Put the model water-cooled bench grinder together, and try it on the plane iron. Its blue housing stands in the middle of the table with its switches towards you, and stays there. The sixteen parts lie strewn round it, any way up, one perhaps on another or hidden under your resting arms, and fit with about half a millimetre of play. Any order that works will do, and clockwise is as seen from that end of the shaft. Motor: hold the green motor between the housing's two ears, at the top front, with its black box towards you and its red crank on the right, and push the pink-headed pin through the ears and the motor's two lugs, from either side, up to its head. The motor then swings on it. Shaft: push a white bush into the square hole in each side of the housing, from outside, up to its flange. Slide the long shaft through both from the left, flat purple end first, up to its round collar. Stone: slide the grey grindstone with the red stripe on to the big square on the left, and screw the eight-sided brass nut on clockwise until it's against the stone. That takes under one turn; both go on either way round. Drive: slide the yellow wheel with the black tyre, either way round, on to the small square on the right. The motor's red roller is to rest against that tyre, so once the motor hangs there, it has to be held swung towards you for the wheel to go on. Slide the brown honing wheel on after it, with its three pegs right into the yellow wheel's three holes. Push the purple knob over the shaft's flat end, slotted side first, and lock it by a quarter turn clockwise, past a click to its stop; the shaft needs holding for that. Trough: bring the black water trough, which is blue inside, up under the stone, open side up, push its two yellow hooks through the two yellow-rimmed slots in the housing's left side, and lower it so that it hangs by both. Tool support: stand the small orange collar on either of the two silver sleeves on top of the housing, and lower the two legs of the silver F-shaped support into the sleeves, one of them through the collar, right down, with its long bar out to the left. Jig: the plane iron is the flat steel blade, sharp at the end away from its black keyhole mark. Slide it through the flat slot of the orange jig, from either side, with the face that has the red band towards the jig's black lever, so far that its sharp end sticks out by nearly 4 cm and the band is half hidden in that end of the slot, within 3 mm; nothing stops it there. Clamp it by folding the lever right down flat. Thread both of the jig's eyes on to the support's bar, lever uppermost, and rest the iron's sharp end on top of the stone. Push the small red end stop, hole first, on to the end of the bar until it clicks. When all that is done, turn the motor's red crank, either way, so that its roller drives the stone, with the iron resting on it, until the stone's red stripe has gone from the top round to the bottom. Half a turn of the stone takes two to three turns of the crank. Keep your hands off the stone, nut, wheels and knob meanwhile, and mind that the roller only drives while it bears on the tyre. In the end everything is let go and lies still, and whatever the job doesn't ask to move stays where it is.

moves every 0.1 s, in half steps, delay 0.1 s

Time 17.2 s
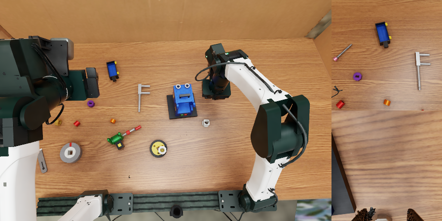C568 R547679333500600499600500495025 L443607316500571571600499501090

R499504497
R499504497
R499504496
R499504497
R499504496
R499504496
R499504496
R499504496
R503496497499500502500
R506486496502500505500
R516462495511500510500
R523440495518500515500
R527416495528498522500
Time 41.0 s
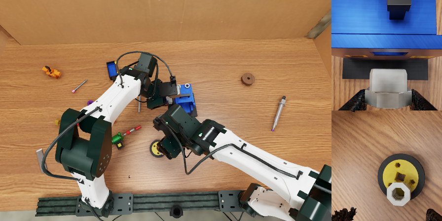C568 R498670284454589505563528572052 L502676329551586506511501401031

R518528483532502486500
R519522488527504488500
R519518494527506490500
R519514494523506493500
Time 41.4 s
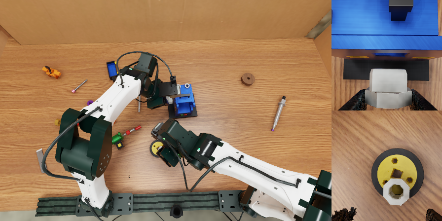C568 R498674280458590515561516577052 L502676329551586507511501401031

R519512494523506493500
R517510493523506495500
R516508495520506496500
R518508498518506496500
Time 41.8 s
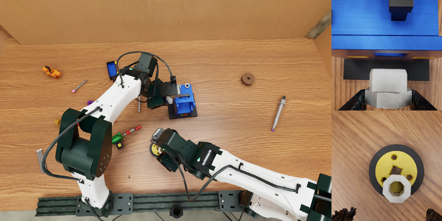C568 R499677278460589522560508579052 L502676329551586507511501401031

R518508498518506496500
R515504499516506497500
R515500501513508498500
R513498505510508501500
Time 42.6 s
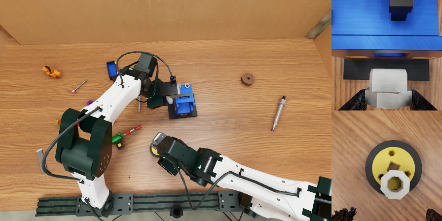C568 R500678277461588528561502579052 L502676329551586507511501401031

R503500503
hold
hold
hold
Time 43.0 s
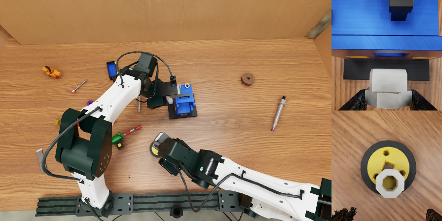C568 R501678278462587531563500578052 L502676329551586507511501401031

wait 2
L503504499498500499490
L505508498
L509506499
L513502498
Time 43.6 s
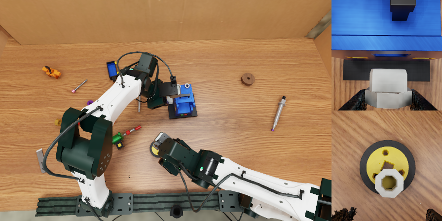C568 R501678278462587531563500578052 L502677329551586507511501401031

L509500499
L506498502
L501496503
L501496504
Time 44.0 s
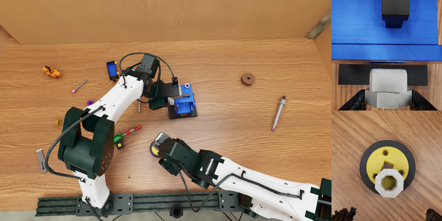C568 R501678278462587531563500578052 L503678329551586506511500401031

L501496504
L501496504
L501496504
L501496503
L501496503
L501496503
L501496503
L501496503
L501496503
L492496504
L484496505501498498490
L482494504
L484494503
L494494500
L503494497
L506494496501504498490
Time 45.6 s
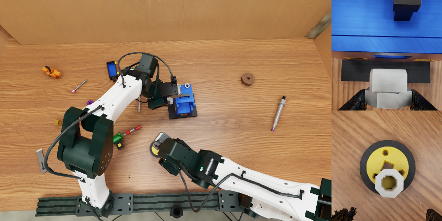C568 R501678278462587531563500578052 L502678329551586506512500401031

L510494497
L511494499
L509494499
L508498496
L506498496
L505498498
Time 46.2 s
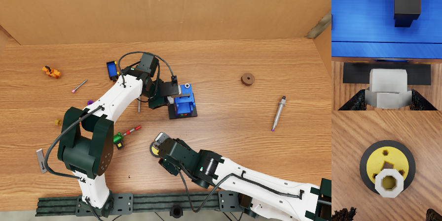C568 R501678278462587531563500578052 L503677330551586507512501401031

L505500498
L505500498
L503500497
L503498497
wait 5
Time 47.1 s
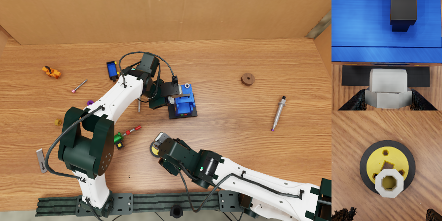C568 R501678278462587531563500578052 L503677329552585506511501401031

L502500501
L504500499
L504500499
L504502499
L504502499
L504504499
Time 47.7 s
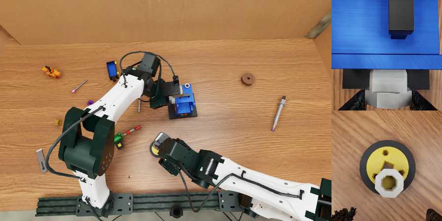C568 R501678278462587531563500578052 L504677329552585506510501401031

L504504499
L506502500
L506502502
L506500502
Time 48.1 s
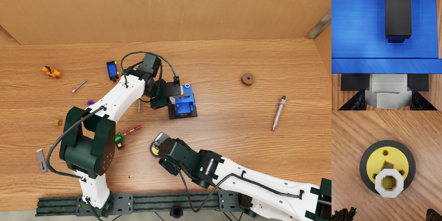C568 R501678278462587531563500578052 L505677329552585506510501400031

L506500500
L504500499
hold
hold
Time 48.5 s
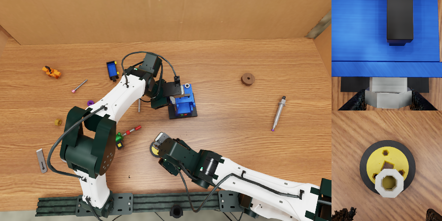C568 R501678278462587531563500578052 L505677329552585506510500401031

hold
L508500501
L512500502
L516500503
L518500502
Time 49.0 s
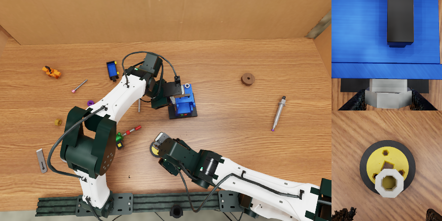C568 R501678278462587531563500578052 L506677329552585506511501401031

L516500501
L512500502
L510500501
L508500501
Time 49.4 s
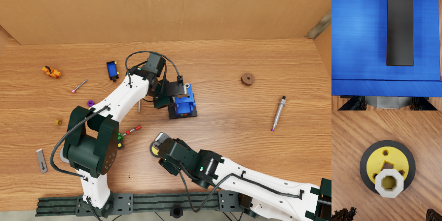C568 R501678278462587531563500578052 L508677330551586506511501401031

L501500503
L499500504
L499500504
L499500504
L499500504
L499500504
L499500504
hold
L499500502499500497514
L501500503499500497514
L502500501501500498512
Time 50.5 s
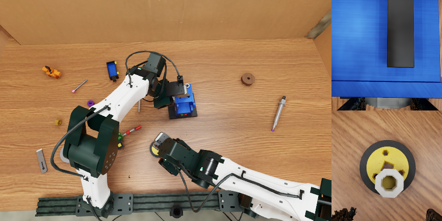C568 R501678278462587531563500578052 L508677330551586506511500401037

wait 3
L493490496
L486480493499500502500
L477464492
L469448491
L463432502508498503500
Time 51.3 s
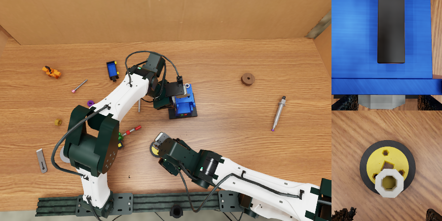C568 R501678278462587531563500578052 L507677328552586502510496401043

L462418506511498499500
L474428508513500500500
L482448509513500500500
L488466504509500503500
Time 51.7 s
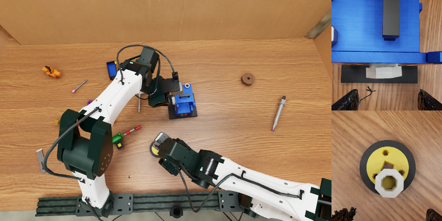C568 R501678278462587531563500578052 L503671328552585503510497401043

L487472502508500503500
L487472502508498503500
L487472502506498502500
L487476502505498504500
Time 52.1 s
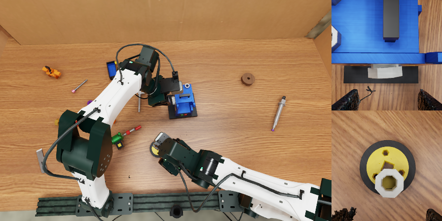C568 R501678278462587531563500578052 L503669328552585503510498401043

L490484505505498504500
L494494506
L495500502
hold
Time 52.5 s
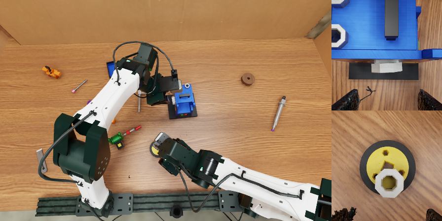C568 R501678278462587531563500578052 L502667328552585505510500401043

hold
hold
hold
hold
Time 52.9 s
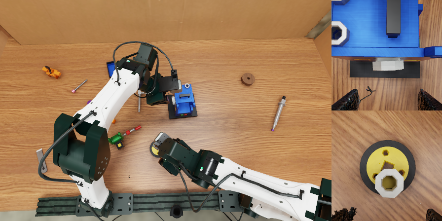C568 R501678278462587531563500578052 L502667329551586506511500401043

R497510508500502500500
R493522514500504500500
R492532516500508500500
R493536514500508500500
R501528509498508499500
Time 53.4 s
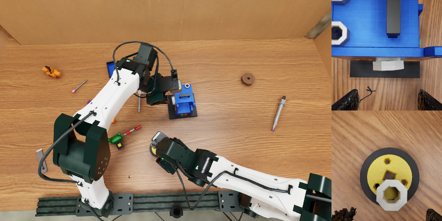C568 R498680279460586532563500578052 L502667329551586506511500401043

R508530507498506495500
R506528508499506497500
R505528510
R510522508499504497500
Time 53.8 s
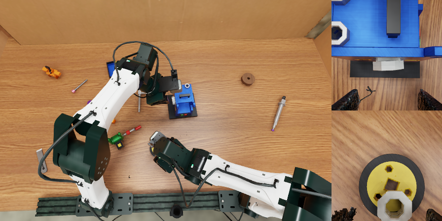C568 R496684281460586532563501577052 L502667329551586506511500401043

R513522506498504495500
R510522508499504496500
R507524511
R507522511
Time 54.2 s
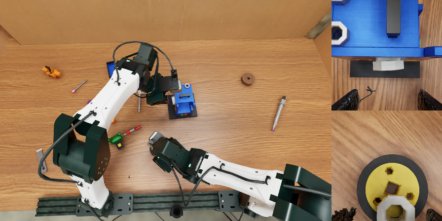C568 R495686281461586532564501577052 L502667329551586506511500401043

R509520510
R512514508
R512510508
R512508508
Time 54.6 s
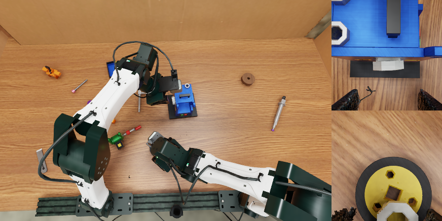C568 R494688281461586532564501577052 L502667329551586506511500401043

R513506506
R512506508
R512506508
R511506506
R509506503
R508504503
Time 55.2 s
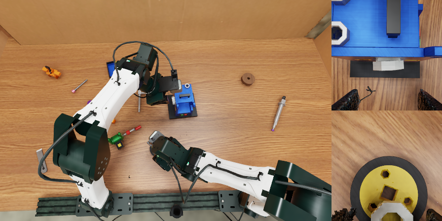C568 R495689282462587532564500576052 L502667329551586506511500401043

R504502501
hold
hold
hold
R502500501500502500460
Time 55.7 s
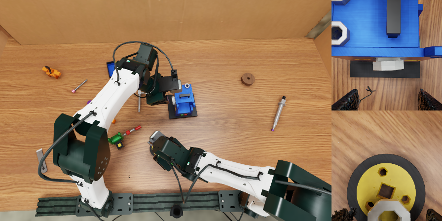C568 R496689282462587532565500576052 L502667329551586506511500401043

R500500500500500500460
R500500500500500500468
R500500500500500500470
R500500500500500500470
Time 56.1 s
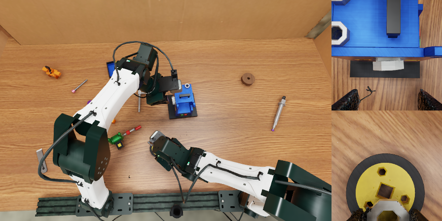C568 R496689282462587532565500576030 L502667329551586506511500401043

R500500500500500500470
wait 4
R500494500
R500488500
R503474499497502501490
R503460499497504503490
R504448499492510510490
R501440503488516517490
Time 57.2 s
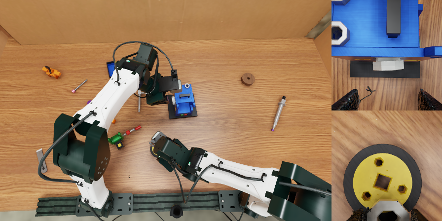C568 R498689281465589531565499576030 L502667329551586506511500401043

R501442503480524527490
R503450497474530531490
R506460489469532534490
R516472478464532530490
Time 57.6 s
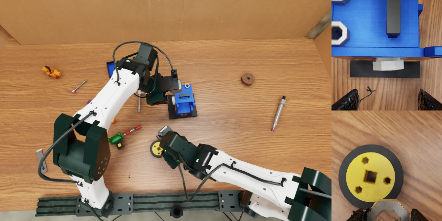C568 R502683283463588529575510565030 L502667329551586506511500401043

R522480474461532527490
R521482476461532527490
R523474495460532524490
R530470512459530522490
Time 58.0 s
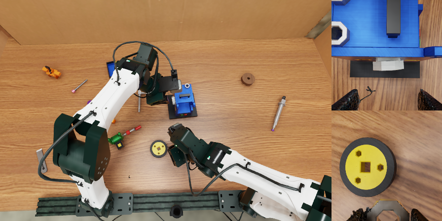C568 R508682282459588522584527547030 L502667329551586506511500401043

R529460533461526521490
R517442550469520523490
R506436557477514524490
R513442553479510524490
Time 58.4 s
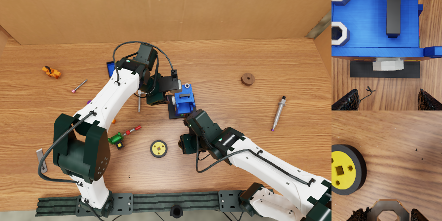C568 R517680287460591513590536524030 L502667329551586506511500401043

R520442551481508525490
R523440557483508526490
R505448542490502524490
R508446539493502525490
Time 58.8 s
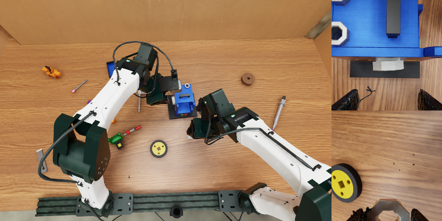C568 R525674297455589507589545506030 L502667329551586506511500401043

R521442539491504526490
R532434553490510528490
R515444543497504527490
R514444539499504527490
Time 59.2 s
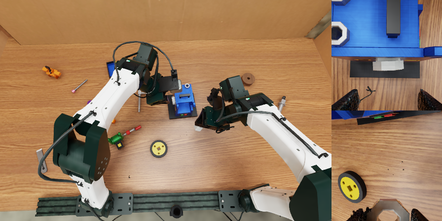C568 R532669303449586504586551494030 L502667329551586506511500401043

R524440536497508528490
R538432549498512531490
R521442539504506527490
R519444543504510531490
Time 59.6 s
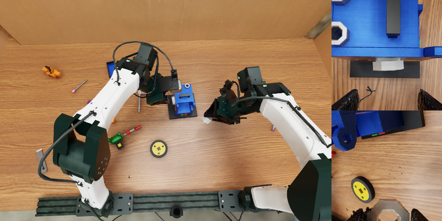C568 R539665308443582504581557484030 L502667329551586506511500401043

R527446545501516534490
R525450545502516532490
R510464550499520534490
R498476554498522537490
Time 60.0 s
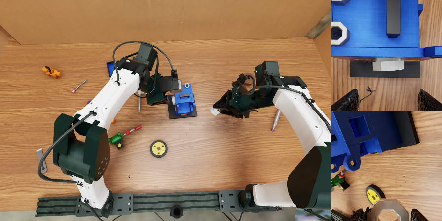C568 R547661315435575510572565474030 L502667329551586506511500401043

R489496564490530541490
R482506564487534544490
R474514552478532545490
R471522535469532548490
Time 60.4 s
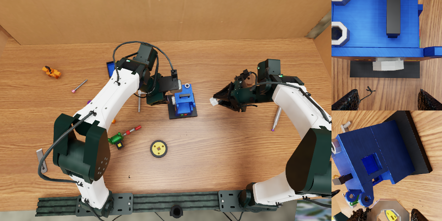C568 R548664326428566520557574465030 L502667329551586506511500401043

R474526527463530551490
R474526521463528553490
R474524514461524552490
R474522508458522553490
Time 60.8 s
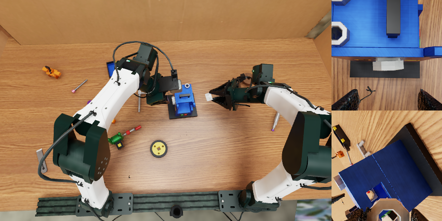C568 R546671333421555526539578451030 L502667329551586506511500401043

R469514498462516548490
R465506490467510541490
R465498486471504535490
R465492486478500528490
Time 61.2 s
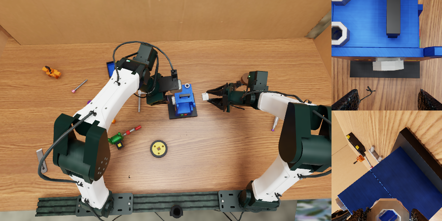C568 R543677335415543530516575436030 L502667329551586506511500401043

R463490485482498521490
R461490484487496519490
R465490486488496515490
R467490485491494514490
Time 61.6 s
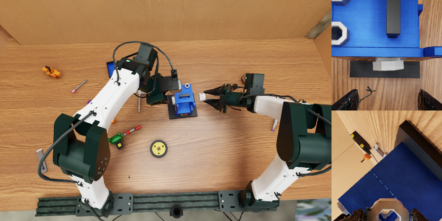C568 R540678335413539530509573432030 L502667329551586506511500401043

R469488485492494512490
R475488487494494511490
R479488488497494509490
R484486490499494508490
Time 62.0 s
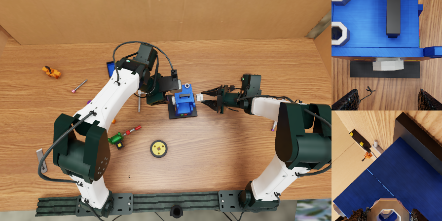C568 R538678335412538529508571430030 L502667329551586506511500401043

R484486490499494508490
R484486490499492508490
R484486490499492508490
R488486492500494506490
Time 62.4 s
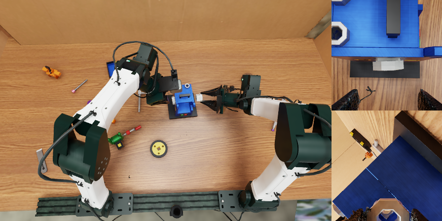C568 R537678334412537528507570429030 L502667329551586506511500401043

R491488495501496504490
R494492498
R498494499
R500494500
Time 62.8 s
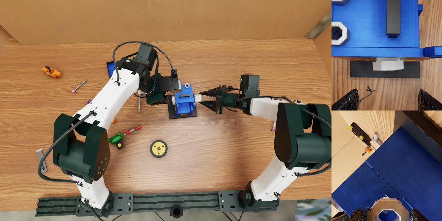C568 R536677333410535526507570429030 L502667329551586506511500401043

R501496503
R501496503
R501496503
R501496503
R501496503
R501496503
R501496503
R501496503
R501496503
R499494502
R497494503
R493496502
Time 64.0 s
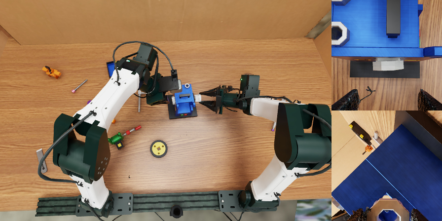C568 R535677333410535526507570429030 L502667329551586506511500401043

R491498501
R489500501
R491500501
R494504500
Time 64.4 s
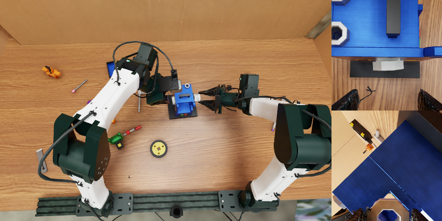C568 R534676333410535526507570429030 L502667329551586506511500401043

R496506499
R499508497
R501508498
R501508498
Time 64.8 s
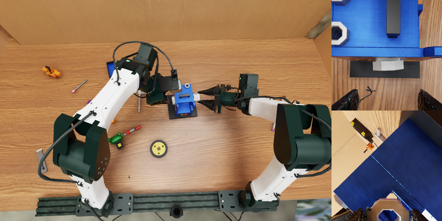C568 R534675334410534526506571429030 L502667329551586506511500401043

R501508498
R500506500
R500502500
hold
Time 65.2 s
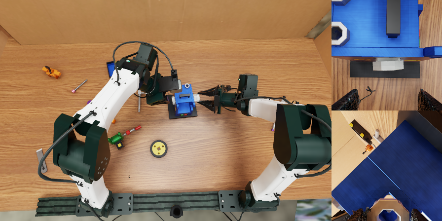C568 R534676333410535526507570429030 L502667329551586506511500401043

hold
hold
R498500499
R496500499500498500490
R494500498
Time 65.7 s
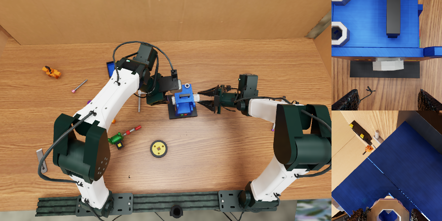C568 R533676333410535527507571430030 L502667329551586506511500401043

R492500499
R492500499
R494500500
R492500499
